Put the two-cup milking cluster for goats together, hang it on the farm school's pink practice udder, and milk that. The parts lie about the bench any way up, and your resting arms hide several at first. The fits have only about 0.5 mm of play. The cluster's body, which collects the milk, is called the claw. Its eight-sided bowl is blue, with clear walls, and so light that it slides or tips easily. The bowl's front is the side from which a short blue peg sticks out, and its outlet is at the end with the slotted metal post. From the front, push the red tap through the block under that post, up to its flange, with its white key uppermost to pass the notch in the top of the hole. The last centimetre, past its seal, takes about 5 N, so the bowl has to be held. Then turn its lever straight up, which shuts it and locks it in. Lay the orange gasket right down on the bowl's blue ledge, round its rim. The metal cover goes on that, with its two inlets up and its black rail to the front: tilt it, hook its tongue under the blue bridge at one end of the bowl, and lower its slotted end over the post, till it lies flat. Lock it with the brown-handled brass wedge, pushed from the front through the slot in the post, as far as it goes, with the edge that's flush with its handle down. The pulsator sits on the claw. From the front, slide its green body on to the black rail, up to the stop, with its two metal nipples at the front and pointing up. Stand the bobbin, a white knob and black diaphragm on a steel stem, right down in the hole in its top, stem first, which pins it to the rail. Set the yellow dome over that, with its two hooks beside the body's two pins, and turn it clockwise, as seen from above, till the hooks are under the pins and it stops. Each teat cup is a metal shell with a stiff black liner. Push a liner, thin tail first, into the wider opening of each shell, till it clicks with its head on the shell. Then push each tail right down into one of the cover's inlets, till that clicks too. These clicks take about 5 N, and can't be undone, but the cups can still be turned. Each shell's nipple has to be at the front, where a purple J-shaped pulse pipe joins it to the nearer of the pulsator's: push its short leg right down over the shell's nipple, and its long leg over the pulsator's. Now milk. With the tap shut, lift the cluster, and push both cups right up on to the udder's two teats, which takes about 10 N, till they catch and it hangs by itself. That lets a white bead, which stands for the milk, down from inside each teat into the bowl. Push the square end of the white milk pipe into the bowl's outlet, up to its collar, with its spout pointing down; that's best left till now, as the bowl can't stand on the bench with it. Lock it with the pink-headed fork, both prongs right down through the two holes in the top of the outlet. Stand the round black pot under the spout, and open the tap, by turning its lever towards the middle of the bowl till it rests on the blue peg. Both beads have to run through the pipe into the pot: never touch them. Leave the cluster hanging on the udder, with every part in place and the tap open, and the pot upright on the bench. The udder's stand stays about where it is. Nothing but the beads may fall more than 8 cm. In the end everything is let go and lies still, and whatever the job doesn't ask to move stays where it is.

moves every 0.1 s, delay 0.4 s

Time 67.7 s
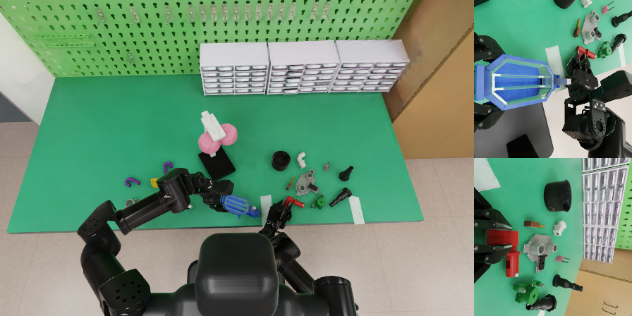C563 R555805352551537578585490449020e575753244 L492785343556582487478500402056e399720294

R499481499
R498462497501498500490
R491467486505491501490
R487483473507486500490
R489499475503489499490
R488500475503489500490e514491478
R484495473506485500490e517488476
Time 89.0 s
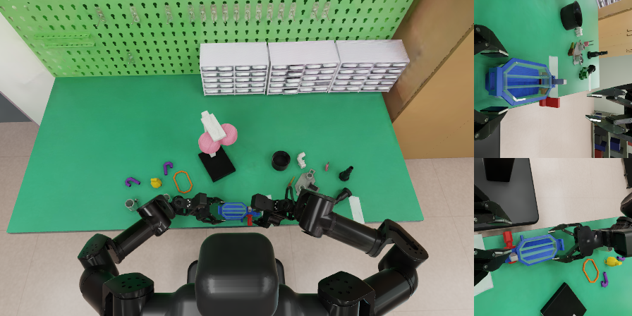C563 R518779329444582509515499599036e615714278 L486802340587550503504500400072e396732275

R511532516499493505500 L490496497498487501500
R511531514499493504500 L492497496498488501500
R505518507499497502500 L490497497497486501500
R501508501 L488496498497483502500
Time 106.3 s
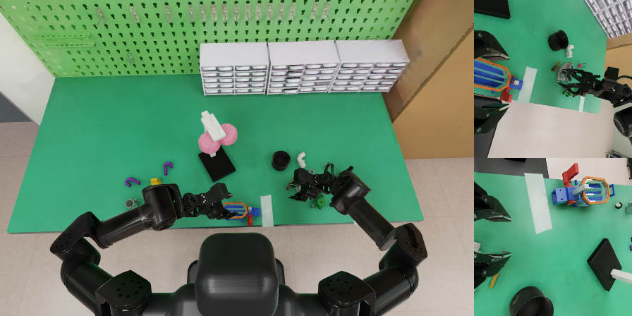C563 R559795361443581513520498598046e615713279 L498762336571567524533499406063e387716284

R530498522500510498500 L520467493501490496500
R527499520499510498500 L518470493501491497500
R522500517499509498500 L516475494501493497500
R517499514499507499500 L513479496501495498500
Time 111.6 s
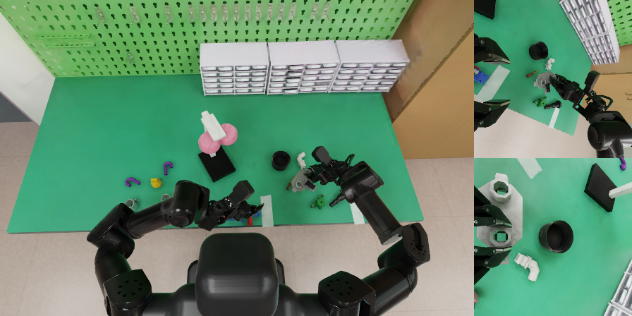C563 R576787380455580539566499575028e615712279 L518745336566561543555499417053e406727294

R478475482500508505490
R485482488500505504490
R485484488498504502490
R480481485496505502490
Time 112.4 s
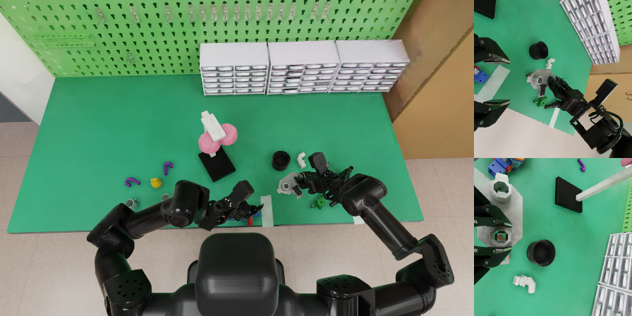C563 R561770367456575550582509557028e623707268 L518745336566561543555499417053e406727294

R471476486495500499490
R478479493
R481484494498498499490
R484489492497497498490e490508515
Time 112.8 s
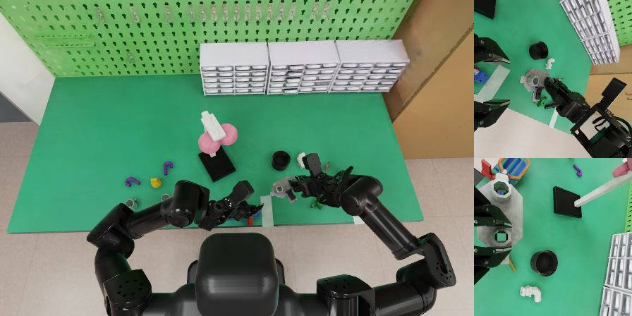C563 R554765360459578547585513552028e622707269 L518745336566561543555499417053e406727294

R483488495498497498490
R486490497498498499490
R488491498499498499490
R491493499499499499490
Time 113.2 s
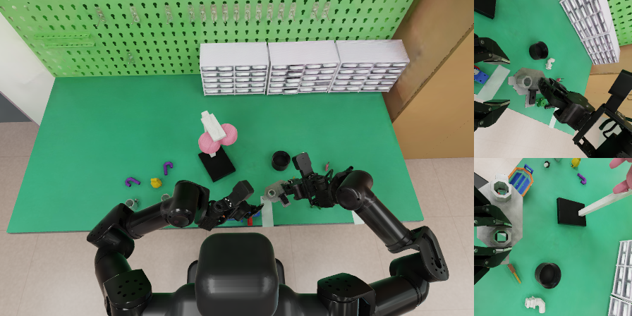C563 R546759354461582541584514552028e620708274 L518745336566561543555499417053e406727294

R492494498
R493494499499499499490
R493495498
R492494499500499500490e499493507
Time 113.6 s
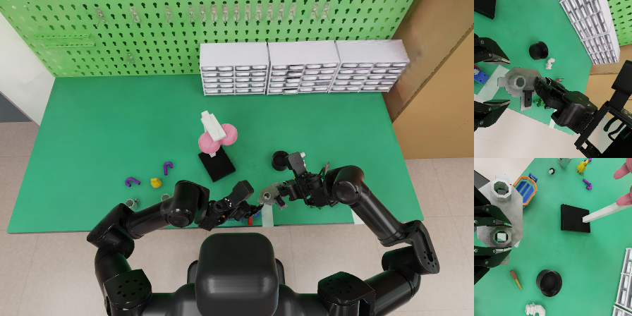C563 R542757351463585537583513554028e617710278 L518745336566561543555499417053e406727294

R494495499e501492505
R498495501
R500496502
R500497502
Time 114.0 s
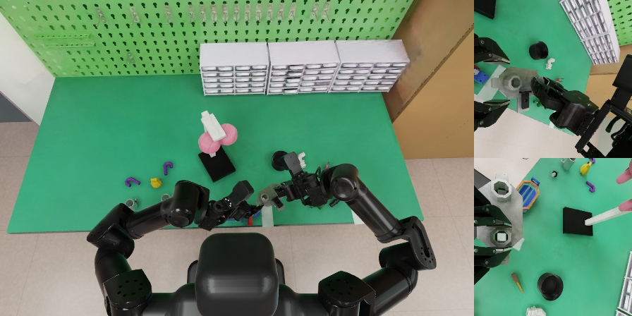C563 R539756350464586535583513555028e616710281 L518745336566561543555499417053e406727294

R500498502
R500498501
R500498501
hold
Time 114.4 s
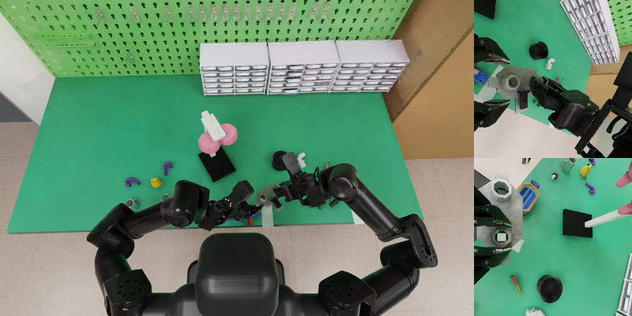C563 R538755349464586534582513555028e616708282 L518745336566561543555499417053e406727294

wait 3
L506505503
L510510506
L512511504
L509508503
L508506503
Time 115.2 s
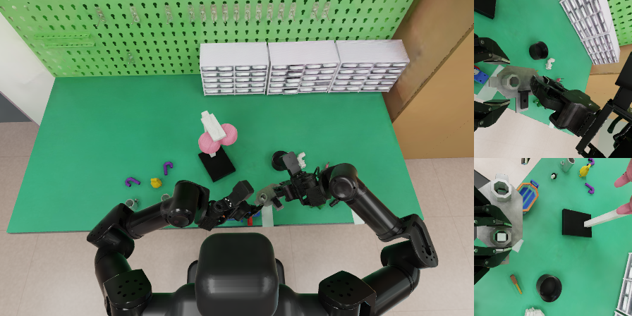C563 R538755350463586535583513555028e616708281 L518746336566561544556499417053e407727294

L507505503
L507505502
L506505502
L506505502
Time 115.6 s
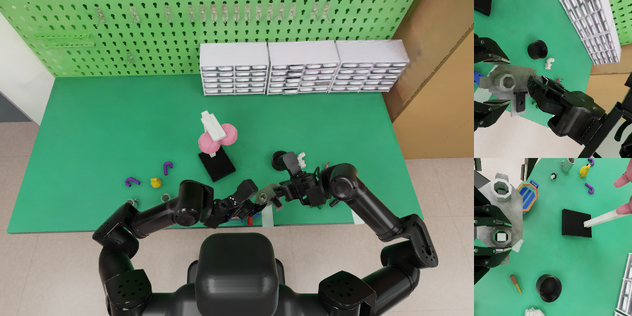C563 R538755350463586535583513555028e616708281 L522749338566561544556499417053e409728295

L505504502
L503502501500500500463
L502500500500500500463
L502499500500500500473
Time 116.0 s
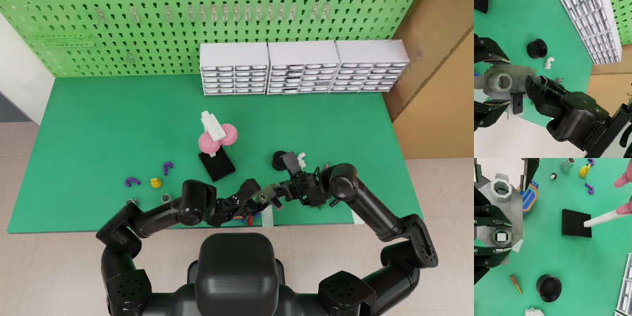C563 R538755350463586535583513555028e616708281 L524751340566561544556499417053e411729295

L501500500500500500488
L501500500500500500488
L501500500500500500488
hold
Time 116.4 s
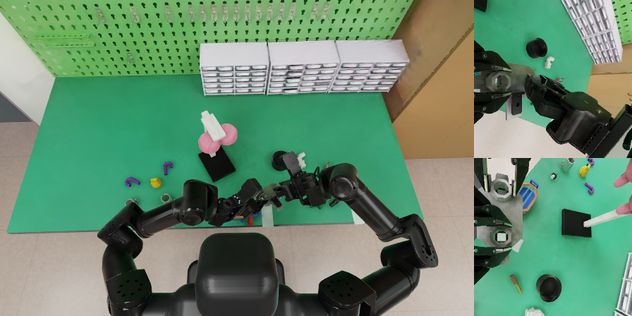C563 R538755350463586535583513555028e616708281 L525752340566561543556499417028e412729295

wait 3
R499500500499500500514
R499500500499500500514
R499501500500500500512
R502502500
R501502499
hold
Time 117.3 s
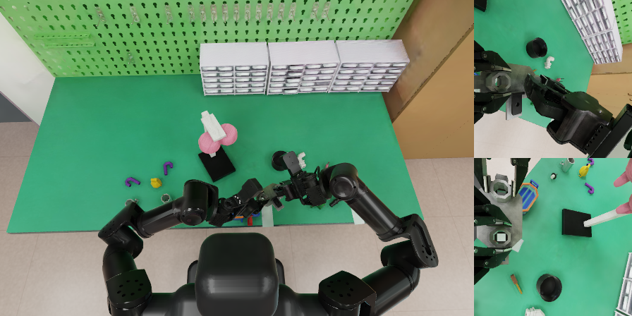C563 R538755350463586535583513555033e616708282 L525752340566561543556499417028e412729296

hold
R506488494
R512475489
R512474493
R507486499 L489509500501506496490
R502495501 L479520500503511493490
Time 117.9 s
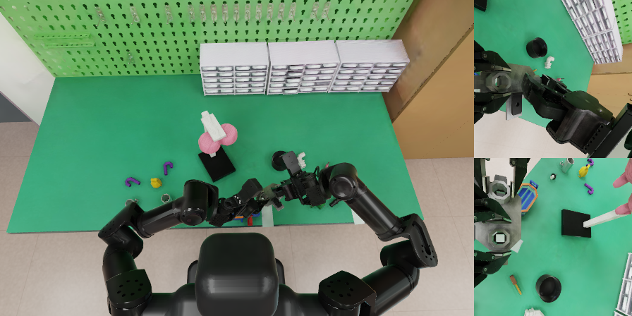C563 R538754349463586534582514555041e616708282 L525752340566561543556499417028e412729295

R501498501 L476523499501508496490
L478524495500509496490
L477523498502511493490
L477525499501507496490
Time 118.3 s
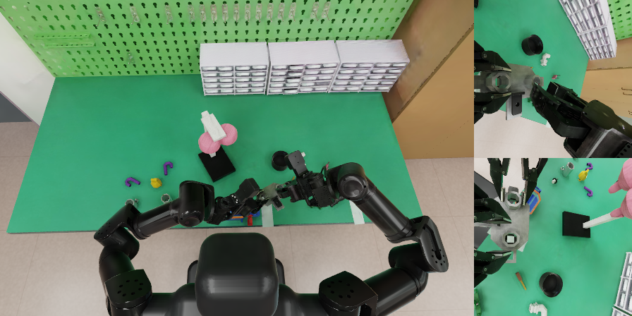C563 R541748346463586534583513555041e619703280 L523753341572557541550499413028e408729293

R498503498502492501500e502496498 L478526498500508495490
R495508496503486501500e503498496 L477525499501512492490
R498507496503490500500 L477526500500508496490
R494512496503489501505 L477525500501508496490
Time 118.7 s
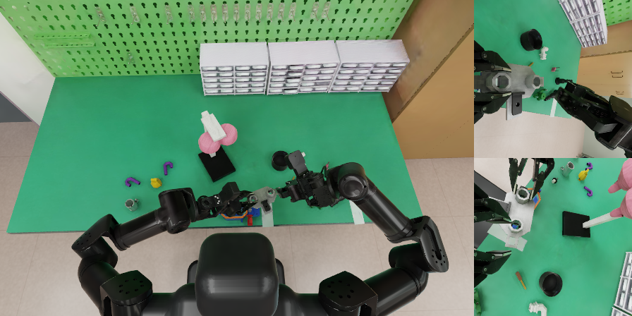C563 R541747346463586535583513555041e619703279 L515761340581549531537498407028e395726284

R492521496503485502505 L476523499502512492490
R492519494501488502500 L477526501500507496490
R491521494501488502505 L478526500500507496490
R490527496503485502500 L478522498502512492490
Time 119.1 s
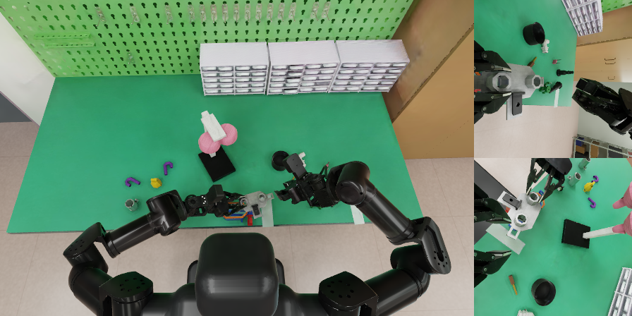C563 R540750346457584532573512567041e620703278 L507768340589540520523498403028e391725278

R493524493502488501500 L480524501501508495490
R493527492501487501500 L491514501
R491532495503484502500 L499503499
R494528493501489501500
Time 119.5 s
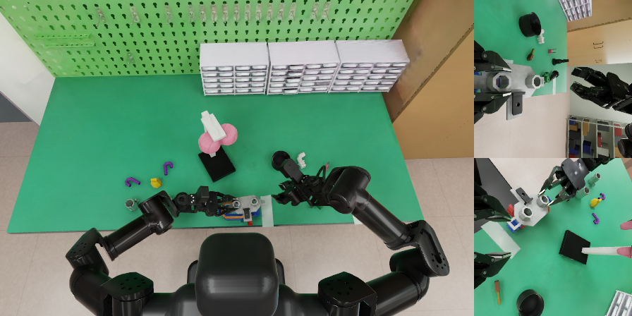C563 R537757346449581527558510581047e620706276 L498775339595530507507500400028e391727276

R495528493500490501500
R493532497503486502500
R494531495501489502500
R493531493500489502500
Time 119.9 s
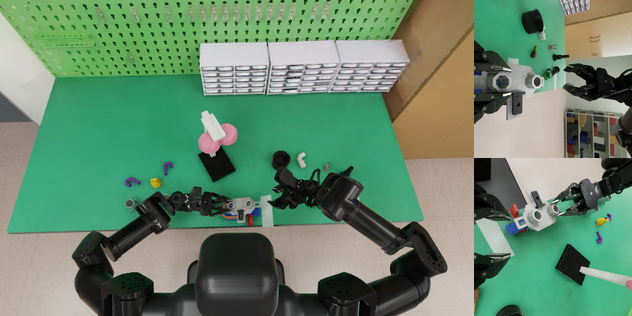C563 R533767344442579519540507591049e620708274 L495780340596528503503500400028e394730276

R492533496502487502500
R492535495501488501500
R494521496500494501500
R495516497501495501500
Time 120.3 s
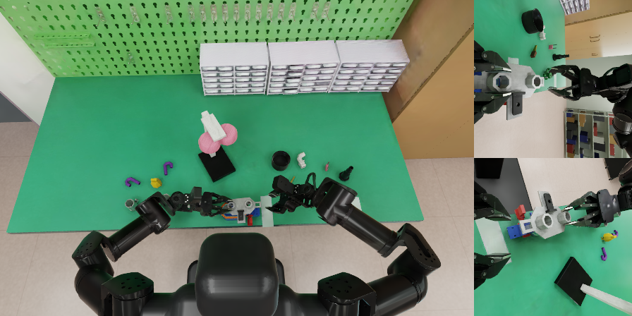C563 R531778343438577512524505597049e618711274 L495780340596528503503500400028e394730276

R496517498501494501500
R496520496500494501500
R495516498500495501500
R496513497500496501500
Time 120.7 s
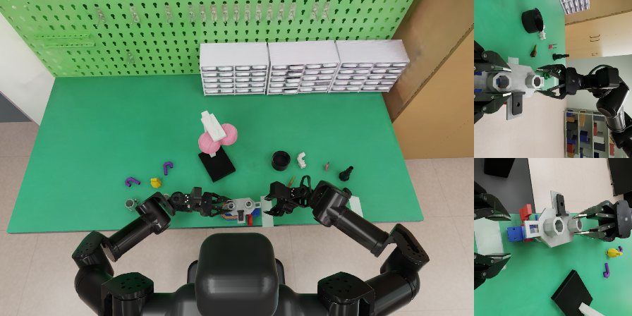C563 R529787342435576505511502599049e615715276 L495780340596528502503500400028e394730276

R497510498
R498510498500497500500
R497510497500497500500
R496509498500497500500
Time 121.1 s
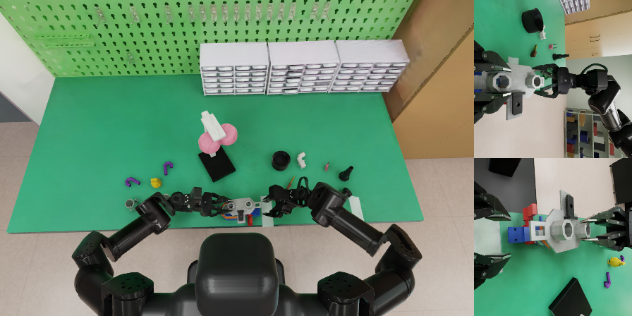C563 R528793342434575501503501600049e613718277 L495780340596528502503500400028e394730276

R497508499501497501500
R498505499
R499503499
R498502498
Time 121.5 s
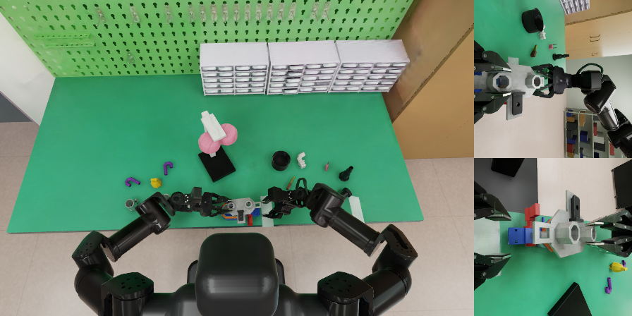C563 R528797341434575499499500600049e612720277 L495780340596528502503500400028e394730276

R499502498
R499502498
R499502498
R499501498
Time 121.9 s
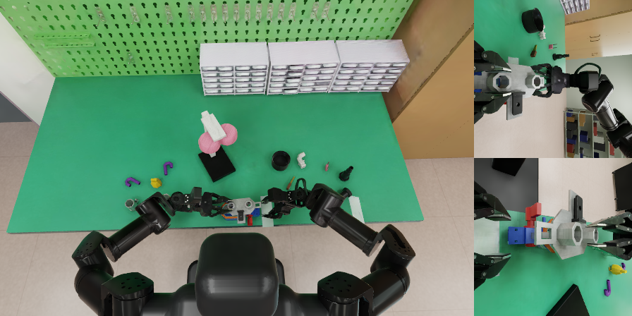C563 R527798341433574499498499600049e611720278 L495780340596528502503500400028e394730276

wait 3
R493507500 L499503500
R488513500 L498506500
R486514499 L498507500
R489511499 L498506500
R491509500 L498505500
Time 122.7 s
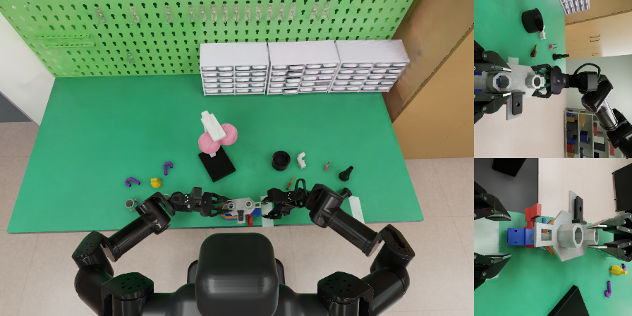C563 R527799341433574499497499600049e610721278 L495780340596528502502500400028e394730276

R493507500 L498505500
R494506500 L499504500
R496505501 L500504501
R498503501499500500469 L499505501
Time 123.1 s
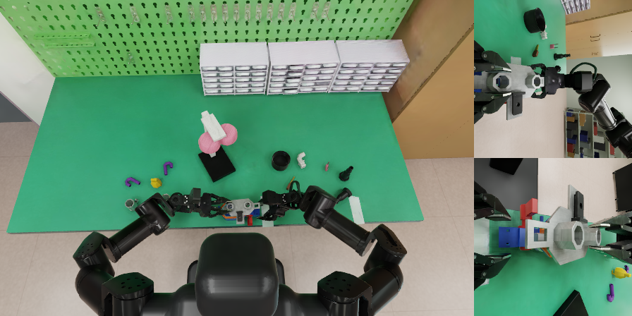C563 R522803341433574498497499600049e607724279 L494782339596528502502500400028e394731276

R499501501500500500469 L498506500
R500499501500500500478 L498507500500499501490
R500499501500500500487 L499504500
R500499501500500500487
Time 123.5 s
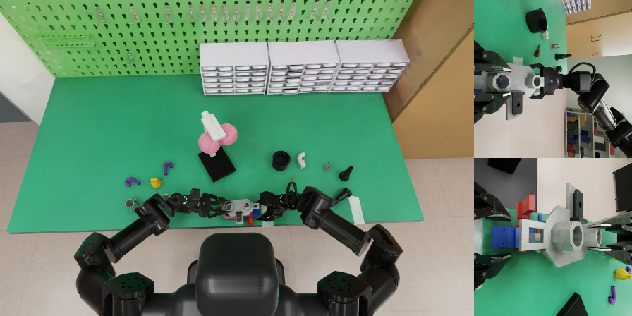C563 R520806340433574498497500600045e605725280 L493784339596528502502500400028e395731276

R500499501500500500487
hold
L498501501
L495502501
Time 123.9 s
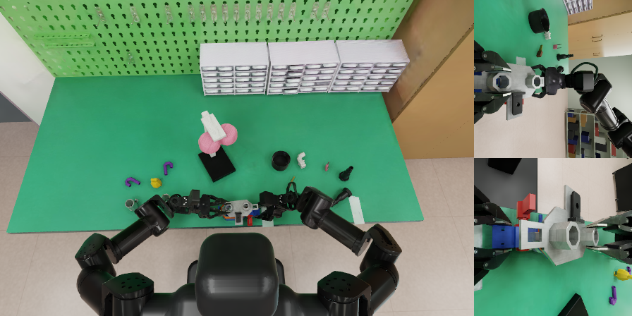C563 R520806340433574498497500600032e605726280 L492785339596528503503500400028e395732276

L494503501
L495504501
L495503501
L495502501
L495502501500500501490
L494502501
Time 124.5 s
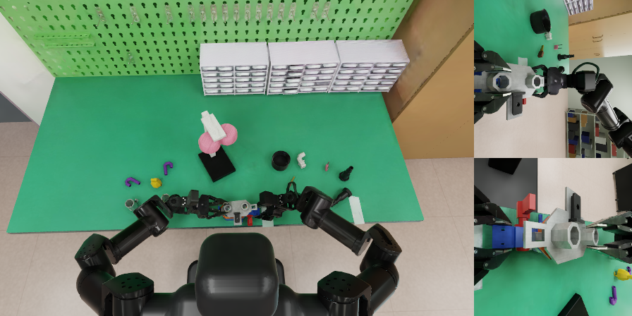C563 R520806340433574498497500600032e605726280 L491786339596529503503500400028e395732275

L494502501500500502490
L495501501
L496500501
hold
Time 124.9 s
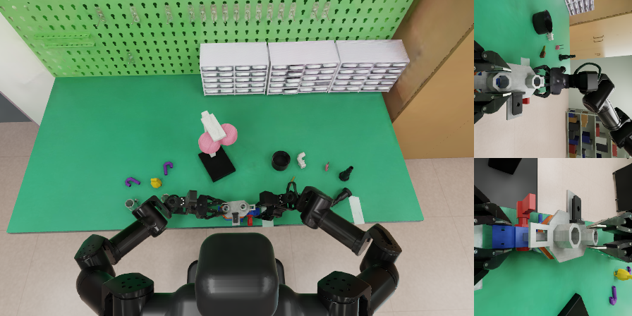C563 R520806340433574498497500600032e605726280 L489787339596529503503500400028e394732275

hold
hold
hold
L500500500500500503490
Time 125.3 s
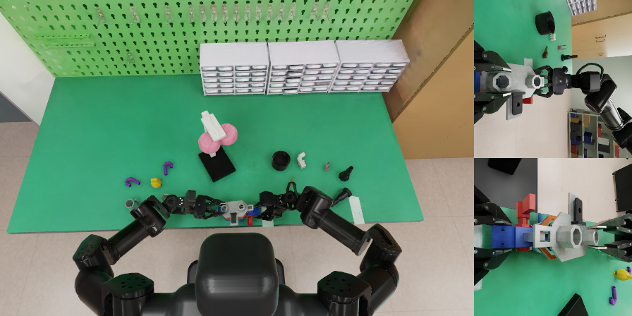C563 R520806340433574498497500600032e605726280 L487788339595531503503500400028e394731275

L500500500499500505490
L501499500500499503490
L501499500500499502490
hold
L501500499500501501490
L501501499500501502490
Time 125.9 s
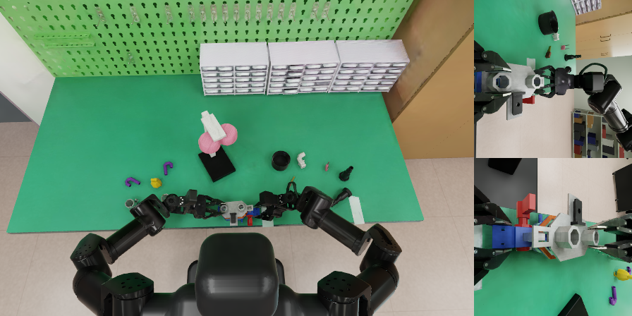C563 R520806340433574498497500600032e605726280 L487788339594534503504499400028e393730275

L501500499500502502490
L501500499500501502490
L500501500500500502490
hold
